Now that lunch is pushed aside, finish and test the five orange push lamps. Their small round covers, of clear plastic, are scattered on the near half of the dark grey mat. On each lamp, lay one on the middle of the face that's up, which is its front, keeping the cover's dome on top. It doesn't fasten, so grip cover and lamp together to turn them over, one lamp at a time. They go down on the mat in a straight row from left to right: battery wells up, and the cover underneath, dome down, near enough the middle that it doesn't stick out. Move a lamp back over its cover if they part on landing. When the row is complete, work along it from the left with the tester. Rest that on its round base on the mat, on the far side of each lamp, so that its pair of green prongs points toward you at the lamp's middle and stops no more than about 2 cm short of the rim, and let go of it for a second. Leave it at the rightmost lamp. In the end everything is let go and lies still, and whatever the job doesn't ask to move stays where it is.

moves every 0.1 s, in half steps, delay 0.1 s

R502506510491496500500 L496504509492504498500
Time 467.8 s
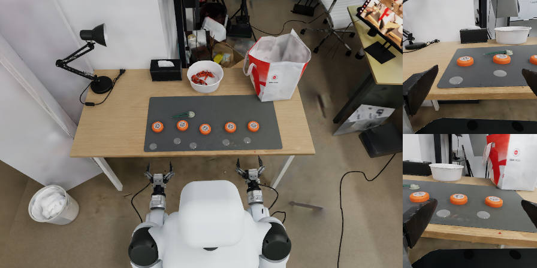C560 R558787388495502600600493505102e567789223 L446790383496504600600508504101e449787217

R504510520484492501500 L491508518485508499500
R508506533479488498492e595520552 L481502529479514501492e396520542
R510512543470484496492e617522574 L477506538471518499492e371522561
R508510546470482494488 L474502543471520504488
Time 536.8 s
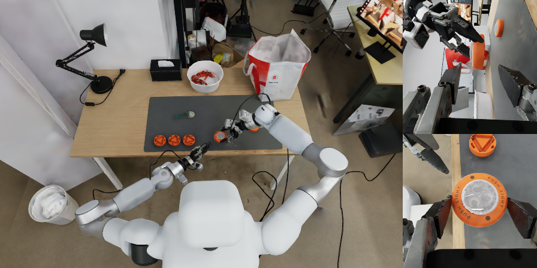C560 R523792416436577504506500600068e622718339 L511790404577500564500600500049e384767303

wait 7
L518498513
L535498529
L545494536
L541496538
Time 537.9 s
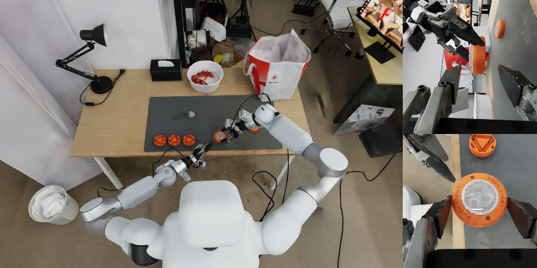C560 R523792416436577504506500600068e622718339 L516790408577500564500600500049e387769306

L534496530
L524496523
L512500512500500500468
L502500505500500500468
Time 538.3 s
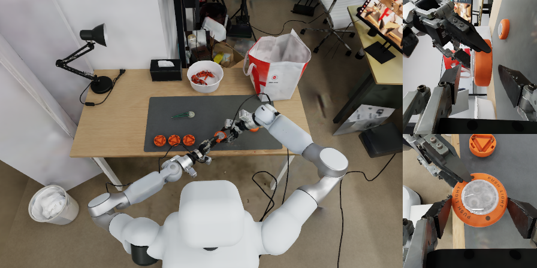C560 R523792416436577504506500600068e622718339 L522789413577500564500600500044e392773312

L499502502500500500477
L500498500500500500493
L500498500500500500494
L500498500500500500494
L500498500500500500504
R500500500500498500522
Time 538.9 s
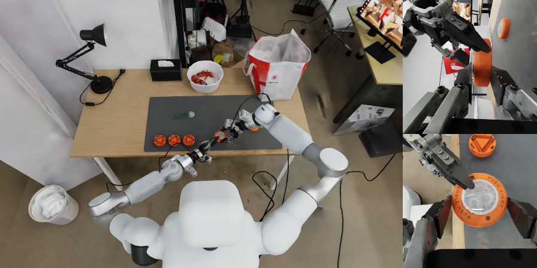C560 R523791416436577504506500600068e622718339 L522789413577500564500600500023e392773312

R500500500500498500522
R502502501500500500517
R500502500500500500505
hold
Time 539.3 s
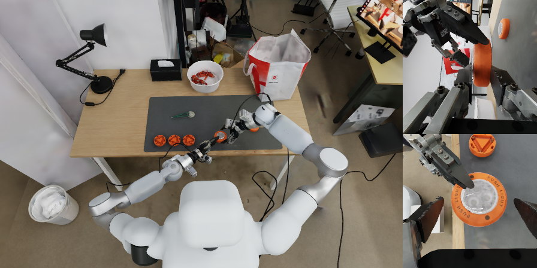C560 R523791416436577504506500600088e622718339 L523789413577500564500600500023e392773312

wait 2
R525484499
R550468498
R551466505
R552476512503504499500 L500500500470500474500
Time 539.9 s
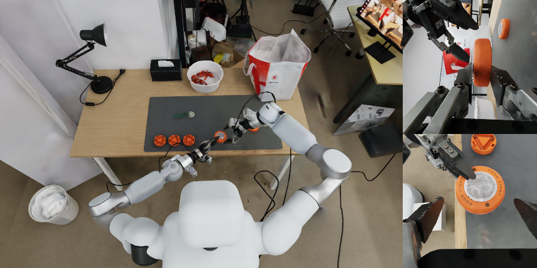C560 R529788415436577503506501600088e624717336 L523789413577500564500600500023e392773312

R561480517502506501500 L500500500440500450500
R557484520500508500500 L502502496451502460500
R556494528500510500500 L501502498452502461500
R557502533500510500500 L500502500438500449500e519536471
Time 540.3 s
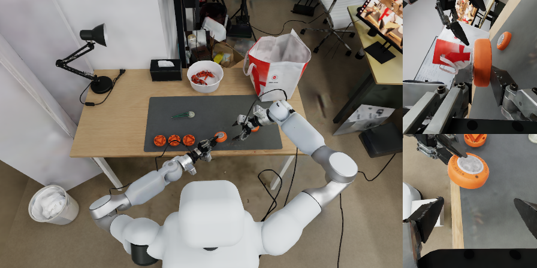C560 R539785418436577506509500600088e627716333 L522789413577500563527590467023e393776309

R555504529500510500500e509516491 L503502499452500458500e520534474
R555508529500512500500e509518491 L500502500452498458500
R556504535500512500500 L499502502438500449500
R552504530500510500500 L501502498451500460500
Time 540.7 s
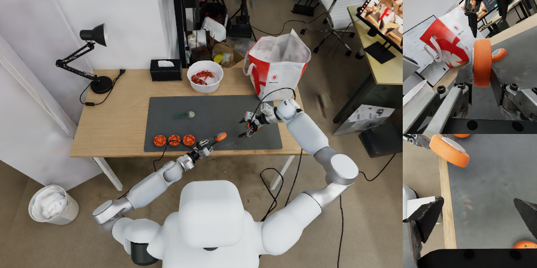C560 R549786424437577510516500599088e628718332 L522789413577500563553556436023e396781305

R554504531500512500500 L500502500452500458500
R560508532500514500500 L503502499436500448500
R553506528500512500500 L502504501451500460500e526532475
R554508527499510502500 L500500500452500458500e528534471
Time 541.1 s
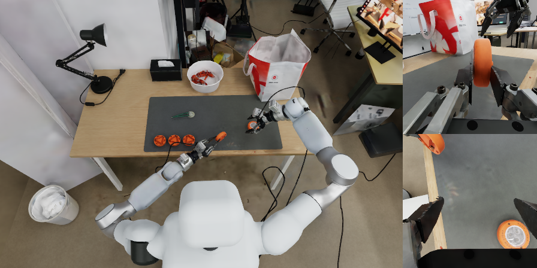C560 R560786430438577515523499597088e628719331 L522789413578500563563507423023e399786302

R560510532499512502500 L499502502437498446500
R550510529500510500500 L499504502451498460500
R545522527500510500500 L500502500451500460500
R546534529500510500500 L500500500436500448500
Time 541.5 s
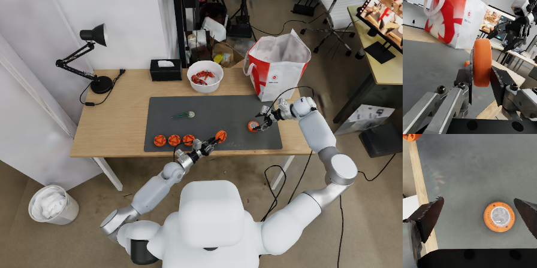C560 R570788436439577520530499595088e627720332 L522789413577500563557458430023e405791297

R542532523500510500500 L500500500452500458500
R539538521500508500500 L500500500451498460500e539532470
R539546524499508502500 L499504502438498449500e551536465
R536544518497508501500 L500500500452498458500
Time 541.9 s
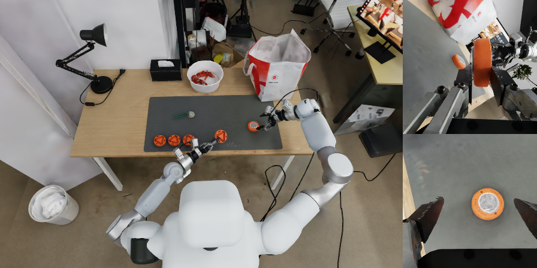C560 R578795441440576523535499594088e626723334 L523789413578500563535417457023e411797292

R530536515498506499500 L497504501444500455500
R528532516500506500500 L497502501425500440500
R517522511e495520506 L475520510446490473500
R510510503 L451536518472486511500
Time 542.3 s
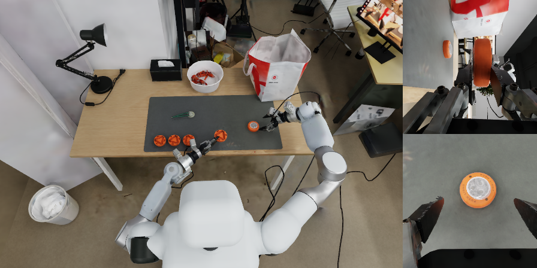C560 R584803444442577525539500592088e624726337 L521791414576504565503400503023e419802287

R497496501 L460520514489490513500
R500498500 L460520514488490514500e497500496
L451534518481486520500e499498502
L462518514488490512500
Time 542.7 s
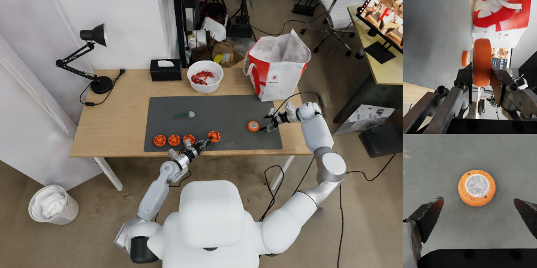C560 R584803444441577525539500592088e624727336 L513797417570519569514402513023e418801286

L464518514488490512500
L452534516480488517500
L462520514487490513500
L477522511494494508500
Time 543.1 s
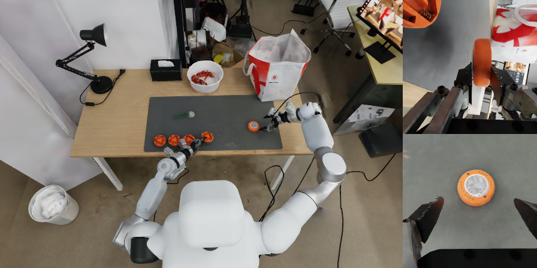C560 R584803444441577526539500592088e624727336 L503802420561534571523406526023e417800288

L484534505493496505500
L484540505493496505500
L492536503
L497532501
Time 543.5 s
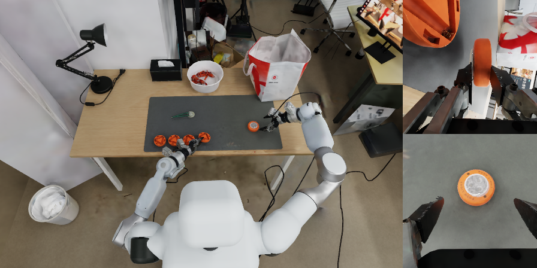C560 R584803444441577526539500592088e624727336 L501806421559538571524407529023e416800289

L499530497
L501526498
L501522498
L501522498
